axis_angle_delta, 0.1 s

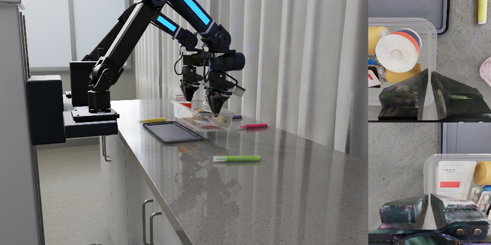R 388 -196 98, -1 1 -100, 2 100 1, 3. L 405 102 99, -1 0 -100, 2 100 0, 3. Camera -118 -1252 311, 34 92 -20, 94 -35 0

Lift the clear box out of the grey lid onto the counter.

right position: 2.7 -0.8 -0.5; rotation: -0.20 -0.72 0.67 1.5; gripper: 0.0
left position: 2.4 -0.6 -0.6; rotation: -0.24 -0.66 0.71 0.8; gripper: 0.0
